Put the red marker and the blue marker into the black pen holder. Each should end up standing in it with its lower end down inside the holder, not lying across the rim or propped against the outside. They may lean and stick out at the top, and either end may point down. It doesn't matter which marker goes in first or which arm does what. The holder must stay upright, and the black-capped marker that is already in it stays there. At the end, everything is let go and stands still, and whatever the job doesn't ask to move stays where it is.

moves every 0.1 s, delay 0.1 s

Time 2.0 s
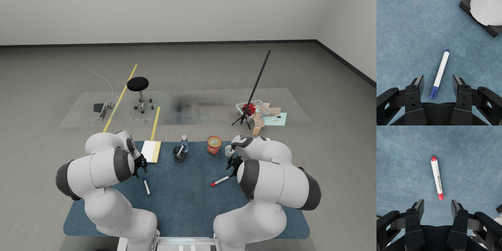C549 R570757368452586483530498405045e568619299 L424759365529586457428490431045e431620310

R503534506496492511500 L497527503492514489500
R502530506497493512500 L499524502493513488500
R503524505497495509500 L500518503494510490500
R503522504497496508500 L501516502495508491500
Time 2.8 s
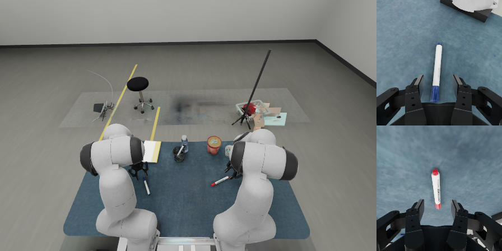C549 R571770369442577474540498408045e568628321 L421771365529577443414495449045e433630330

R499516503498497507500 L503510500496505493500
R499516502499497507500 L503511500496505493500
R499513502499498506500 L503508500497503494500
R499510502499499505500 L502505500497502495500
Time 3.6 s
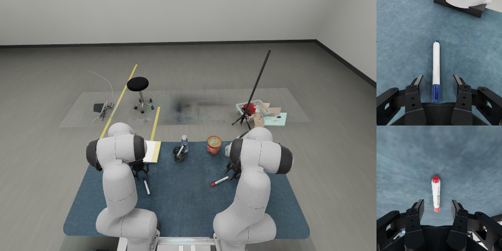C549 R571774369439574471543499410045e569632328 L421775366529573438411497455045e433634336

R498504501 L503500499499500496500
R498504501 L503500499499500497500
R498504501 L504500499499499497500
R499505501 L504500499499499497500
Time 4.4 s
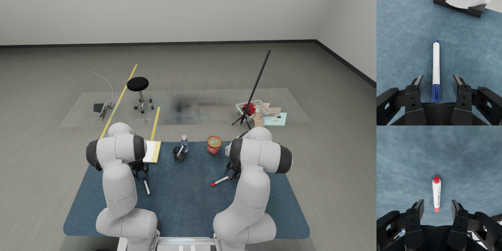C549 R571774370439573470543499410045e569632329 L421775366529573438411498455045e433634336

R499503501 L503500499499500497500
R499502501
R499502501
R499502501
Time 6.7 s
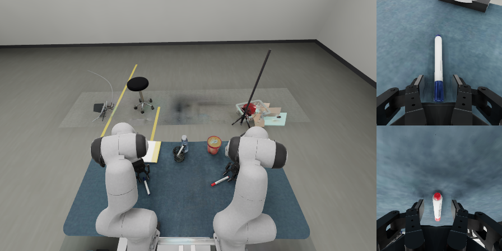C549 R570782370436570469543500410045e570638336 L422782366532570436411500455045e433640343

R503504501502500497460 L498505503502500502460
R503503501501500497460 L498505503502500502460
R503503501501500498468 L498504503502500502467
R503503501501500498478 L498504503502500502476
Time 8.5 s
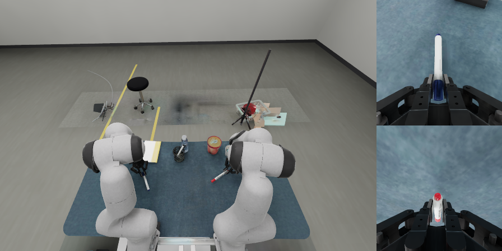C549 R567769377448583478554512417014e566627320 L422771372529579446410503456015e432631331

R449441495520488488490 L507440488515502509490
R446445496520488488490 L508443489515501509490
R444448497520488488490 L509446490516501509490
R443451499520488488490 L509449491516501509490
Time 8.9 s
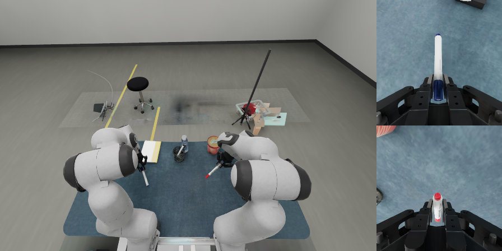C549 R552753381461591491566522428014e563619298 L423755374523588459409504458015e432621311

R442453501520488488490 L510451491516501509490
R448460501518489490490 L510457491515501508490
R454466501516490491490 L510463491513501507490
R461473500514492491490 L508469491512501507490
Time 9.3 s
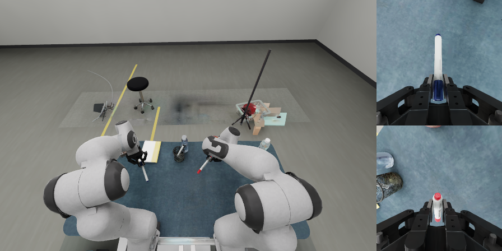C549 R535739385471595506577527443014e562617283 L425742376517595473409505460015e431617293

R465477502513492491490 L508472491511500507490
R465478503513493491490 L507474492511500507490
R466479504513493492490 L507476492510500507490
R464479505513493492490 L507476493511500507490
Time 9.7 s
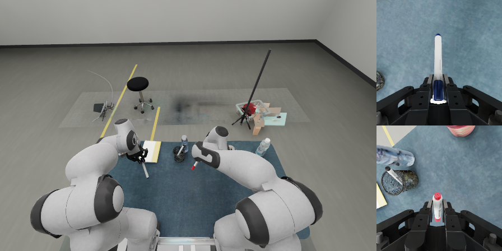C549 R523732388478596518585529455014e561617278 L427733377513598484408506461015e430617281

R463478507514492491490 L506476494511500507490
R467480508512493492490 L505479493511500507490
R467479511513492492490 L505478493511500507490
R468479514515492491490 L505478494512500507490
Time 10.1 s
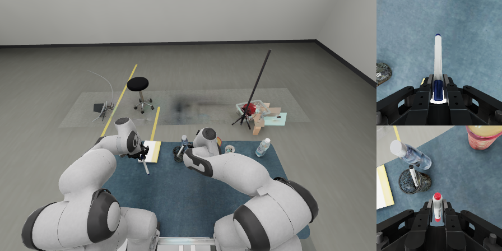C549 R511726391482594530590528467014e559617276 L429726379508600495407506463015e430618271

R476484513513494492490 L504482493510500507490
R476487515513494491490 L504483493511500507490
R479489516513494491490 L503484493512499507490
R482492517511495492490 L502487493511499506490
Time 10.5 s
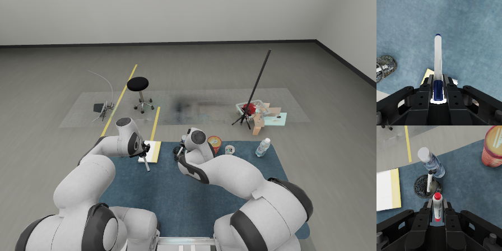C549 R501720395486589543595524480014e556617275 L431720381504600506406506465015e430620264

R484493517511495493490 L501488492510499506490
R488495516511495493490 L500490491510499506490
R490496515510495494490 L500491492509499506490
R493497513508496495490 L500493492508499505490
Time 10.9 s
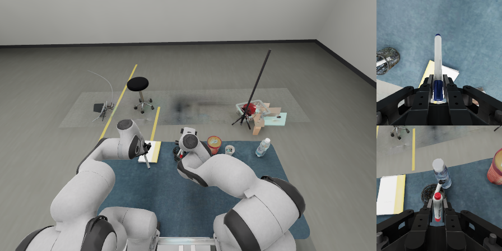C549 R495717399489584553598519490014e552618276 L432716383500599516406506466015e430622257

R497499510505498496490 L499496491505499504490
R499499510506498496490 L498497491505499504490
R500499510507498496490 L498497492506498505490
R500499511508497496490 L498497492507498505490
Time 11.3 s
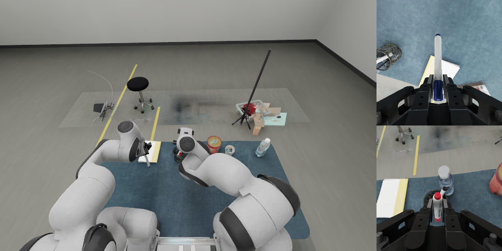C549 R492716401490580559599516496014e549618278 L433714383498598522406506467015e431623254

R500499511508497495490 L499496492507498505490
R501499511507497495490 L499497492507499505490
R503499508505499497490 L498498491505499504490
R504499506503500498490 L498500490503498503490
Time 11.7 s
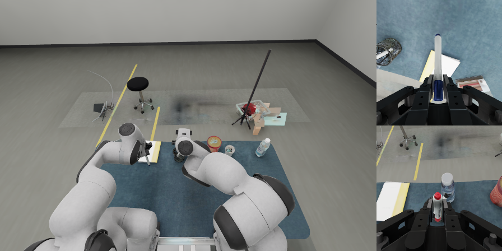C549 R491715403489576564599512502014e546618278 L434712384496596527405505468015e431624251

R505500504 L497501490502498503490
R506500503 L497502491502498503490
R506501502 L497502491501498503490
R506501502 L497502491501498502490
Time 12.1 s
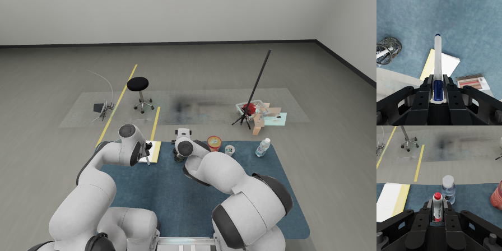C549 R490715404489575565599511504014e545618279 L434712384495596529405505468015e431625250

R506501502 L497502491501498502490
R506501502 L497502491501498502490
R506501502 L497502491501498502490
R507501502 L497502491501498502490
R506501502 L497502491501498502490
R504500501 L498502492
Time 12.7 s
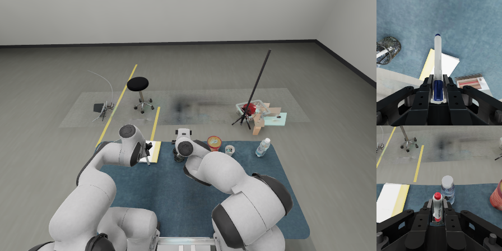C549 R491715404490575566599511503014e545618279 L433712383494596529405504468015e431625249

R503500500 L499501494
R502500500 L500500497
R502500500
R502500500
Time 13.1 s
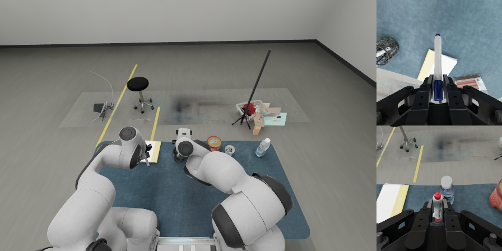C549 R491715404490575566599511503014e545618279 L433713381493595530406504467015e431627247

R502500500
R502500500
R502500500
R502500500
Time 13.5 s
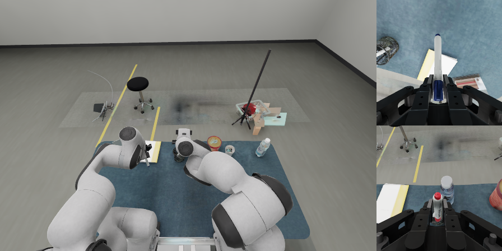C549 R491715404490575566599511503014e545618279 L433712381493595530406503467015e431627247

R502500500
R503500500
R500502514
R497505527
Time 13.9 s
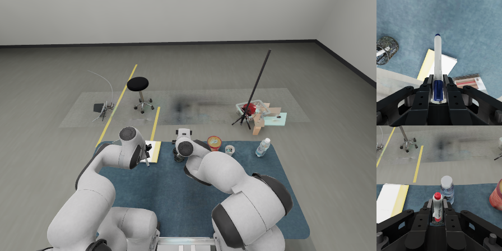C549 R491715405490575566599511503014e545619280 L433712381493595530406503467015e431627247

R494517528
R491529525
R490538515497500502490
R489540508497500504490
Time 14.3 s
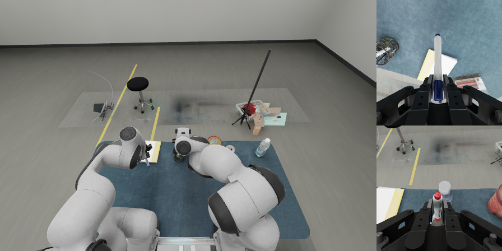C549 R491720410494573568600507502014e545619288 L433712381493595530406503467015e431627247

R487541503497500505490
R484545500497500505490
R484537499496500505490
R483542496496499504490
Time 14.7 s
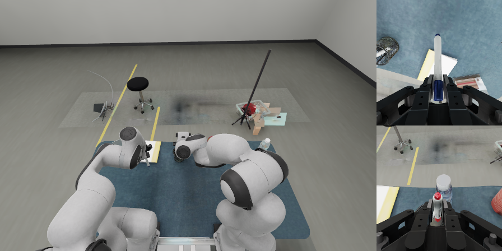C549 R491731412494573569600507501014e555620304 L433713381493595530406503467015e431627247

R484546494496499503490
R486550493497499502490
R486553492496499502490
R487548493496499501490
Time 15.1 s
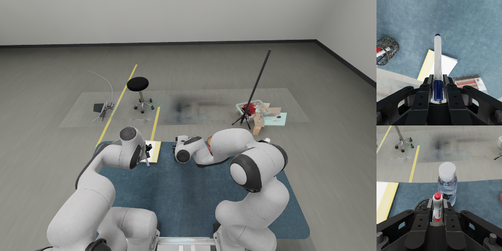C549 R489741411493573568600509501014e563625317 L433713381493595530406504467015e431627247

R488542494496499501490
R489531496497499501490
R491523497
R492515497498499500516
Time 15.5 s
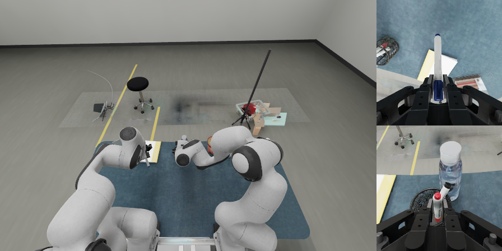C549 R488750410491574567599511501014e567630326 L433713381493595530406504467015e431627247

R494511497499499499516
R494508497499499499516
R495508496499499499508
R495508496
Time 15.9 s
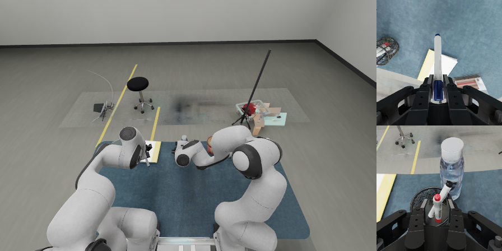C549 R487752411491574567599511501030e568632328 L433713381493595530406504467015e431627247

R496509496
R496509496
R496509496
R495509495
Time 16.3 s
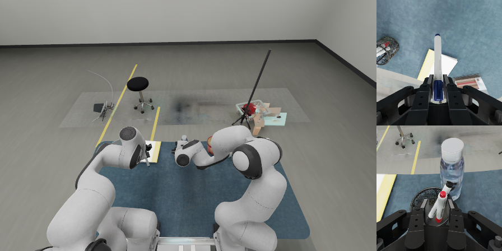C549 R487752411491574567599511501030e568632328 L433713381493595530406504467015e431627247

R495509495
R495508496
R502493492499503499500
R509480487499506499500
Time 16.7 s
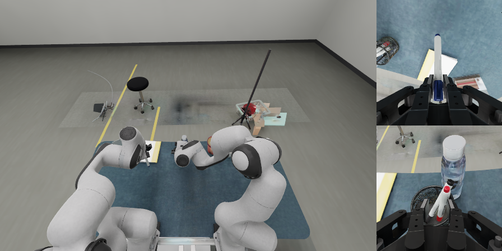C549 R487752410491574566599511501030e567631328 L433713381493595530406504467015e431626247

R514470483499508499500
R526464483500510498509 L510500501501500501490
R539464483500512496509 L520501503502501502490
R549467485500513495507 L529501505503501502490
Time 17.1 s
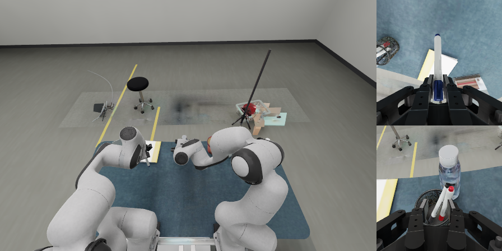C549 R488745409494575566599515493036e564627320 L434713382493595530406504467015e431626247

R543477486500510495500 L525501505502500502490
R545481489501509494513 L527502506503500502490
R547485492500509495513 L529502507504500503490
R552485494500510496510 L533502509505500503490
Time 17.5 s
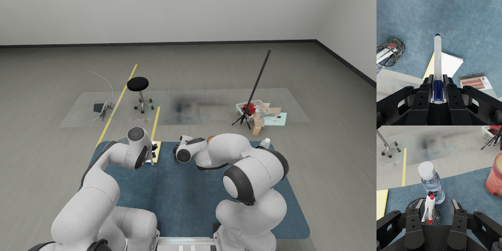C549 R498737409502575566597514481047e555620304 L441713383492594532405502468015e431626248

R544488495500508496500 L528502507504500503490
R546488498500507497510 L531502508504500503490
R546488499500507497510 L533502510505500503490
R550488501499508498510 L538502512505500503490
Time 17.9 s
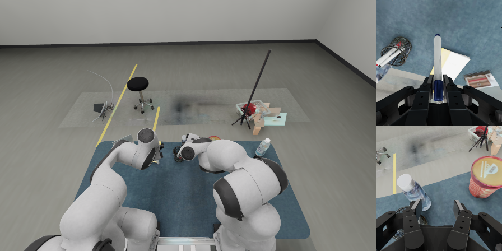C549 R511733410509575566595512473056e548619294 L450713384489593535405501469015e433625250

R540491500499506498500 L532503510504500503490
R539492500499505499508 L535504512505500503490
R539492501499505499508 L537504515506500504490
R543492502499505500508 L542504517507500504490
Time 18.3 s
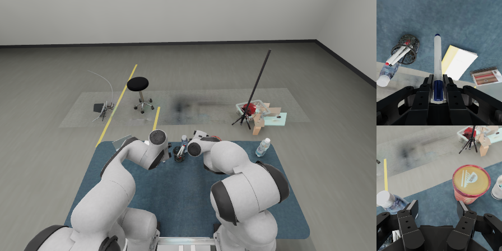C549 R523730413516575565593511465067e546619291 L461713387487591540405499470015e435623254

R535493500499504500500 L534504515505500504490e515492523
R536494501499504500507 L533505518506500504490e518492527
R537494503499504500507 L533506522507500505490
R540494504499505500505 L537507524508500505490
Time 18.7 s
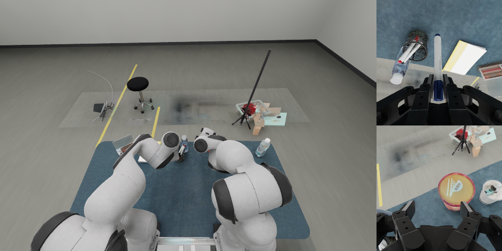C549 R535728416520575564591511460075e547618290 L472713390483588545404497471015e439621260

R535495504499504500500 L532507521506500504490
R531495504499503500507 L527508522506501504490
R526496504500502501507 L520508523506501504490
R522496505500501501505 L515507523506500503490
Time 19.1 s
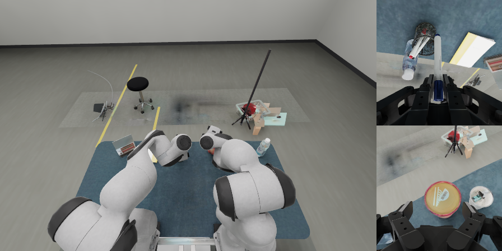C549 R546727418524574562588510454082e549618291 L481715395479583552404493472015e445619267

R519497505 L513507521506500503490
R516497505499499501500 L511507518505500502490
R512498504 L509506514504500501490
R510499504499499501500 L508505512503500501490
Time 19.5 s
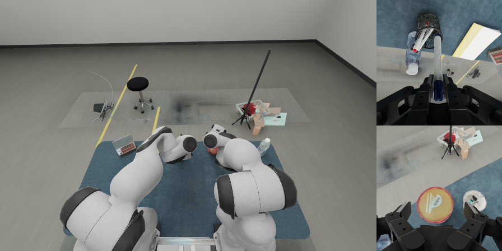C549 R552725419526574562587510452085e550618291 L485716401476579556404491472015e448619272

R508500504 L507505510
R507500504 L507504510503501501490
R508501504 L507505510
R506501504 L505505508
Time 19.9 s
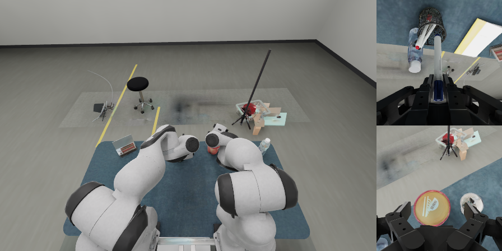C549 R555725420527574562586510451085e550618292 L487716403475577559404490472015e450618276

R504502503 L504505505
R501502503 L502504504
R499502502 L501503502
R499501502 L501503502
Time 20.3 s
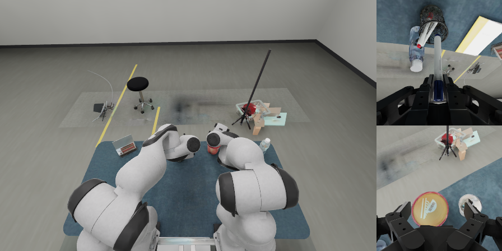C549 R557725420527574561586510450085e551618292 L488716404475577559404490473015e450618277

R499501501 L501503501
L501503501
L501503501
L501503501
L501503501
L500503501
L500502501
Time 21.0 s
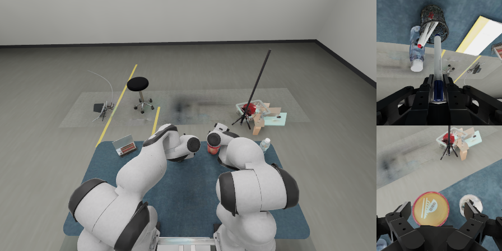C549 R556725420526574562587510452085e551618292 L488717405475576560404490473015e451618278

hold
hold
hold
hold
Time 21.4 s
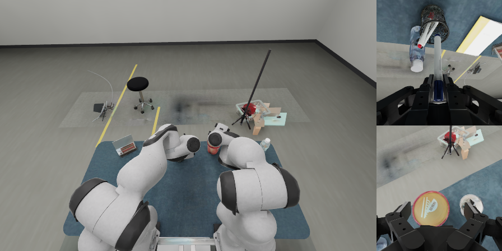C549 R557725421525575561588510453085e552618293 L488717405475577559404491473015e451618278

hold
L499505511
L499509522
L499521521
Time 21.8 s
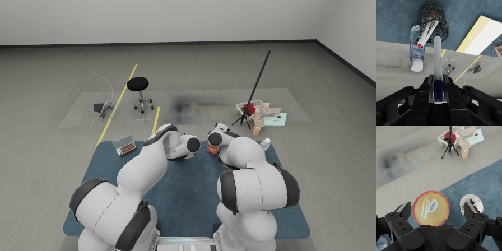C549 R557725421524575561587510452085e552618293 L488717406475576560404490473015e451618279

L500531516
L501538508
L502540502
L501543499
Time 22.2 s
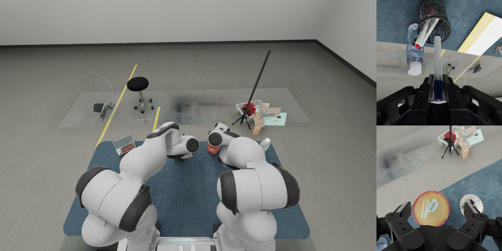C549 R557725421524575561587510452085e552618293 L486725410475576560404490473015e450618289

L501546498
L500537499
L499538499
L498535500
